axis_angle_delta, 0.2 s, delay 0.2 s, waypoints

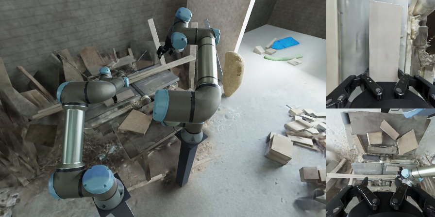R 377 -363 485, 48 1 -88, 0 100 2, 87. L 726 -53 18, 0 0 -100, -100 -1 0, 85. Camera -386 248 972, 56 -44 -71, -62 -79 0

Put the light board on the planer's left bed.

left position: 0.0 0.0 -0.7; rotation: 0.10 0.09 -0.99 0.6; gripper: 5.0
